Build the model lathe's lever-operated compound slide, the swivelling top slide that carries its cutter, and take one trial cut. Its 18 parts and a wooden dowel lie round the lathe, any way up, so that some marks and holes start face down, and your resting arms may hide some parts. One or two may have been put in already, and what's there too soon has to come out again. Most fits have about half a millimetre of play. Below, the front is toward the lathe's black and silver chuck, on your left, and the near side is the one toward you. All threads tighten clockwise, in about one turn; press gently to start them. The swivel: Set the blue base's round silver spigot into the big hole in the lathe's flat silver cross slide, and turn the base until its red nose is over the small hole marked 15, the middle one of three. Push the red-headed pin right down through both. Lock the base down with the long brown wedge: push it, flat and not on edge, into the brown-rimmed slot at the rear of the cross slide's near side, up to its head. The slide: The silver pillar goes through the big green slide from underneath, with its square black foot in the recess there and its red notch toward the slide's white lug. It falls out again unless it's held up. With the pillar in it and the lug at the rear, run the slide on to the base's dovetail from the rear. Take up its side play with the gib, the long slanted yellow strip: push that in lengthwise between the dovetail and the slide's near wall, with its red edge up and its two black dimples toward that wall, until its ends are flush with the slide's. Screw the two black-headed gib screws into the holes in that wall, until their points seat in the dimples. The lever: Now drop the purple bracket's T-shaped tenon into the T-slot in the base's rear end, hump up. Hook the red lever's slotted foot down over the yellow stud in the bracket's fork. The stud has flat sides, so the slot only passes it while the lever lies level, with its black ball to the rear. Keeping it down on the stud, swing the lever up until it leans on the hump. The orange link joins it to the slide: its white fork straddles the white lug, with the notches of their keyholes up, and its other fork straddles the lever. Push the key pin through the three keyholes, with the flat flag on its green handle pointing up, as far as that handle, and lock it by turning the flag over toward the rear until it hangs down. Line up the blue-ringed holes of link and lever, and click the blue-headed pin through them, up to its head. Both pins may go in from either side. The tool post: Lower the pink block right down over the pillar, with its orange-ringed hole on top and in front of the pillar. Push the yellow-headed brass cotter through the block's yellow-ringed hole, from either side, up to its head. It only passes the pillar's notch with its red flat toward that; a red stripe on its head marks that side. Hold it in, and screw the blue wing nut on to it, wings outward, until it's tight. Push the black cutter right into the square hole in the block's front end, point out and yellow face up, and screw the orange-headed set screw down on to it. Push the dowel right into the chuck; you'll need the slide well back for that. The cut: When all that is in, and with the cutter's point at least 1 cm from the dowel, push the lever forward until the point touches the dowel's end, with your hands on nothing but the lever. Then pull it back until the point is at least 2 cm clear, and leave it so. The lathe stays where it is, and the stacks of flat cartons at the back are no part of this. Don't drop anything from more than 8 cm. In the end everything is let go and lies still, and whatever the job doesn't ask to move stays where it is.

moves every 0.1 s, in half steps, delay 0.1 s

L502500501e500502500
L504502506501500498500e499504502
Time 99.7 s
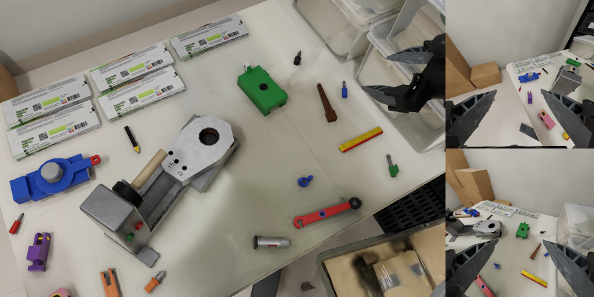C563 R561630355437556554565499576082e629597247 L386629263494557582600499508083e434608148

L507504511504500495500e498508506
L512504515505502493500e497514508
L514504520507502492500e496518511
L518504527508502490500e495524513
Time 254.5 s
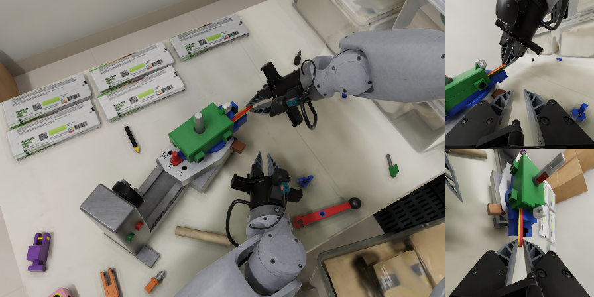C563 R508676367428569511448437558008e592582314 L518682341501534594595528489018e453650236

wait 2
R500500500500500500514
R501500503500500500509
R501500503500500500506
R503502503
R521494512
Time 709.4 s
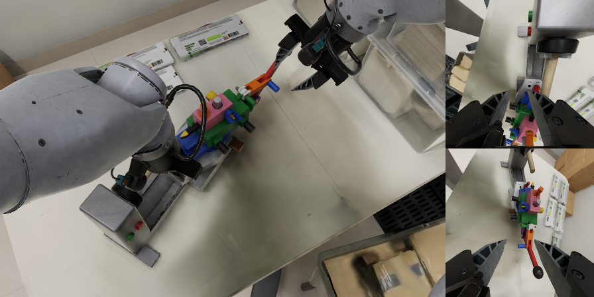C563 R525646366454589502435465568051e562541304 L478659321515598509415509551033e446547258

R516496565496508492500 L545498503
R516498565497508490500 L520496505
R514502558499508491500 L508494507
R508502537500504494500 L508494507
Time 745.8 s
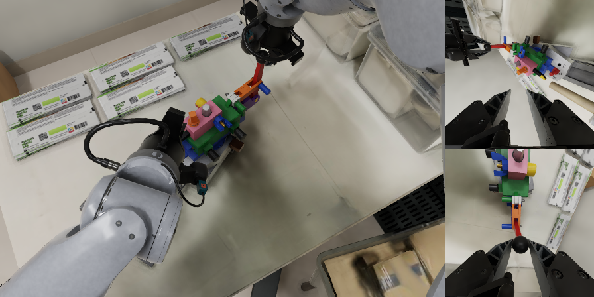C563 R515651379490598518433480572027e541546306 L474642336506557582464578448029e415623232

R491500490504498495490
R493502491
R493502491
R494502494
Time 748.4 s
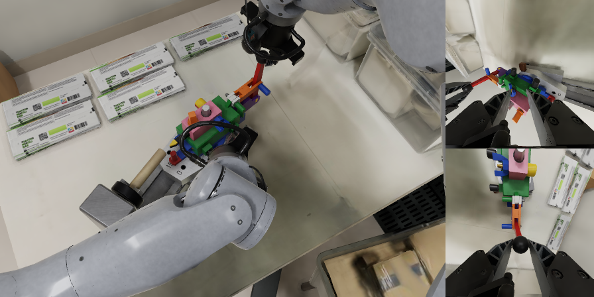C563 R515652379489598516433481572027e542546307 L498661336500572570443557441029e431621254

L529522519495506507500
L521518518497504503500e521482524
L521520520497504503500e521480524
L514516522498502506500
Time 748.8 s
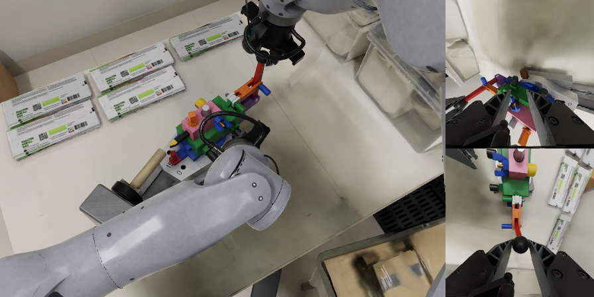C563 R515652379489598516433481572027e542546307 L502667341499575566439552440029e437620259

L516516514496504505500
L518512510
L514506507
L513506505499502502500
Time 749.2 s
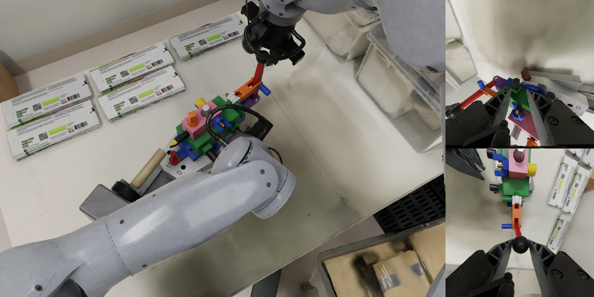C563 R515652379489598516433481572027e542546307 L503670345497576565437549440029e440619262

L513508505e511488512
L513508505497504501500e511488512
L510504508
L511504506
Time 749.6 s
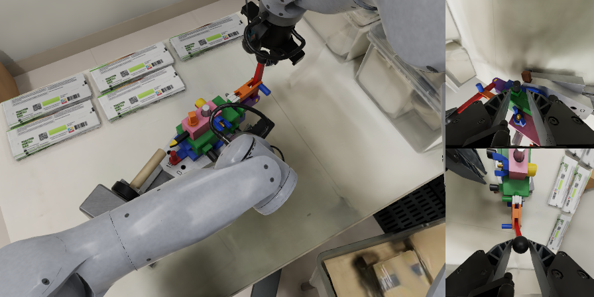C563 R515652379489598516433480572027e542546307 L504672346497577564436548440029e441617263

L514504503499502502500
L513504500
L511502498
L509500499
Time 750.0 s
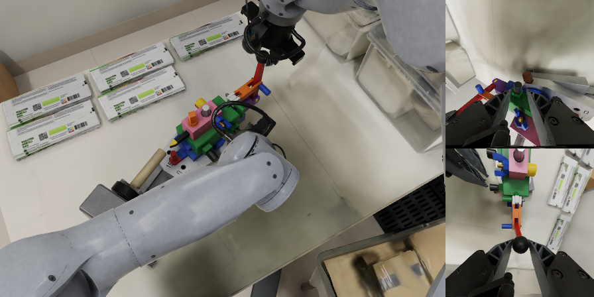C563 R515652379489598516433480572027e542546307 L504672347496577564435547440029e443617264

L509500499
L509500499
L510500497
L510500497
L507500498
L507498498
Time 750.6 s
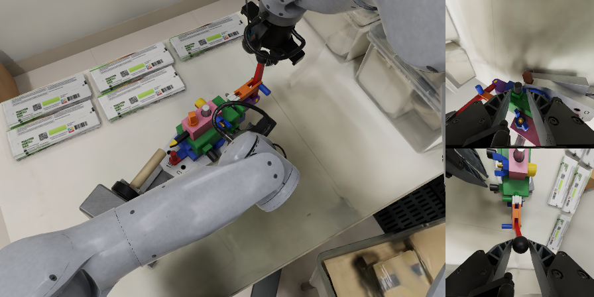C563 R515652379489598516433480572027e542546307 L505673347496577564435547440029e443617264

L507498498
hold
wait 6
L499504502506500496500
L501506504512498491500
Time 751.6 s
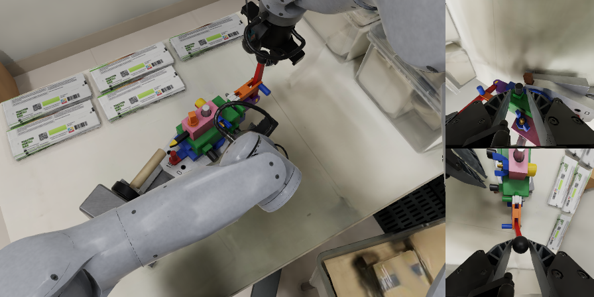C563 R515652379489598516433480572027e542546307 L506672347497576565435548441029e443618263

L491514501512496491500
L485516501510496491500
L487516502510496491500
L486516504512496491500
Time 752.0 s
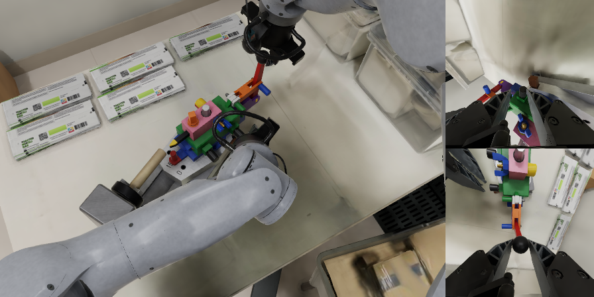C563 R515652379489598516433480572027e542546307 L508673348502570571439557446029e441621261

L487512502506496496500
L484510499
L485504501
L487504502
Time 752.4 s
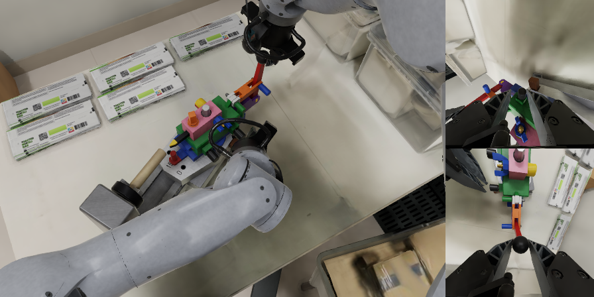C563 R515652379489598516433480572027e542546307 L508674348504567574441561448029e440623259

L487504502
L487504502
L487504502
L487504502
L487504500
L493502502
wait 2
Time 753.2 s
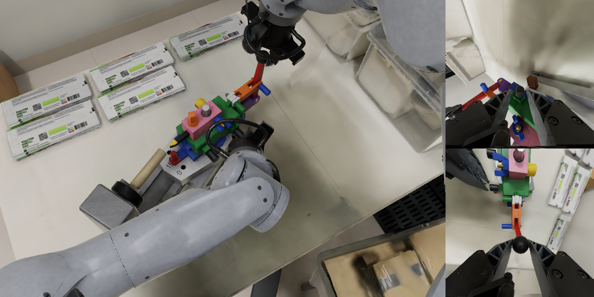C563 R515652379489598516433480572027e542546307 L506675348503567574441561447029e440623259

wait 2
L499502502
L501504504
L500506506
L502504505
L507504505
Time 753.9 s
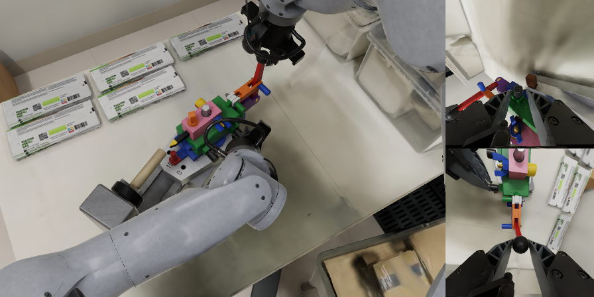C563 R515652379489598516433480572027e542546307 L505676349502567574441561446029e440624258

L509504505
L511504506
L513502506
L513502506
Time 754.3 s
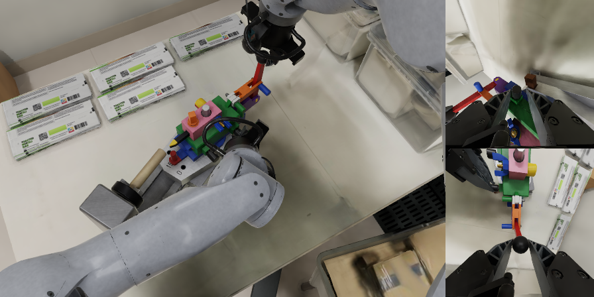C563 R515652379489598516433480572027e542546307 L504677350502567574441561446029e440624258

L513502505
L512500502501502498495
L513498500501502498495
L511496500
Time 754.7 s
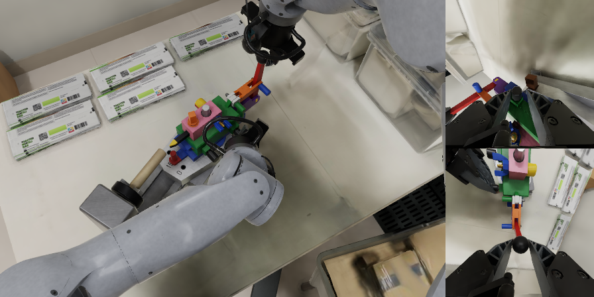C563 R515652379489598516433480572027e542546307 L504678351502567574442561446026e441624259

L511496500
L511496500
L511496500
L511496500501502498476
L509498499501502498476
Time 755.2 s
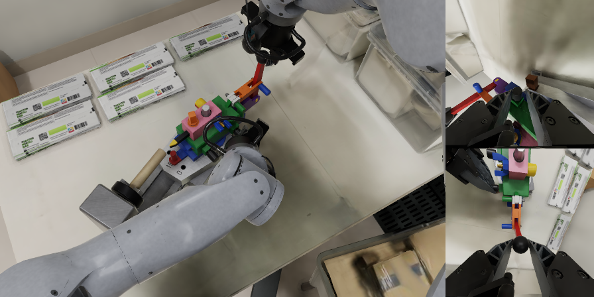C563 R515652379489598516433480572027e542546307 L505678351502567574442561447021e441624259

L505500498498500499484
L505500498498500499484
L505500498500500500484
L505500498
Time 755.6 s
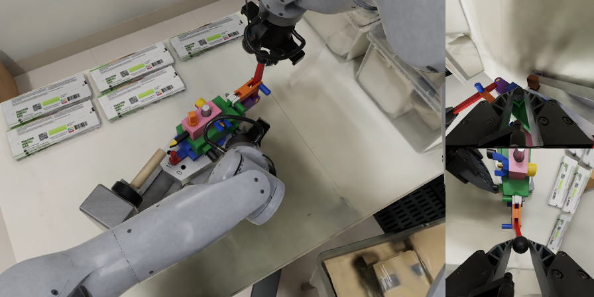C563 R515652379489598516433480572027e542546307 L505677351502567574442561446017e441625258

L505500498
L505500498
L505500498
L505500498
L504500499
L504500499
L504500499
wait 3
L503500499505502493490
L504500499510502489490
L501500498513500486490
L501500498512500485490
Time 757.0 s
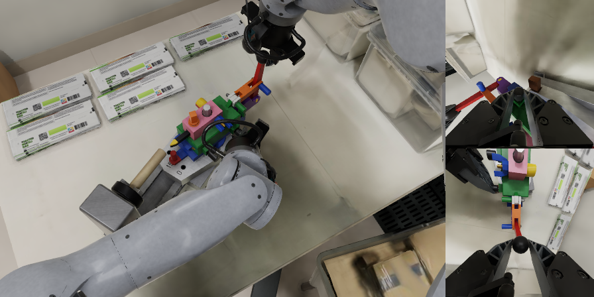C563 R515652379489598516433480572027e542546307 L506677352505563577445567450017e440626257

L501500496511502487490
L501500496511502487490
L499500496505502493490
hold
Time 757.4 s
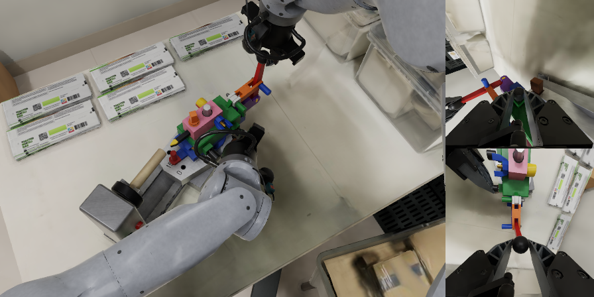C563 R515652379489598516433481572027e542546307 L506677352511556582451575455016e438630252

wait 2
R496500499
R495500496503500497490 L498500495
R494500494 L498500495
R492500493504500495490 L498500495
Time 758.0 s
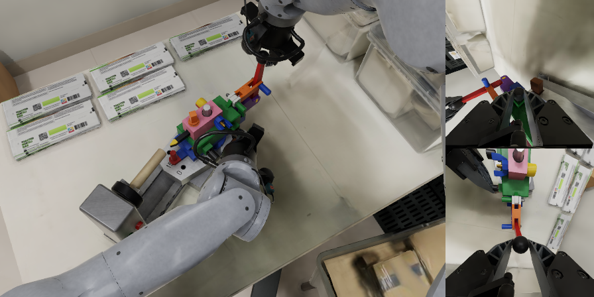C563 R515652379490598517433480572027e542546306 L506677352511556582451575455016e438630252

R493500495 L498500495
R495500496
hold
hold
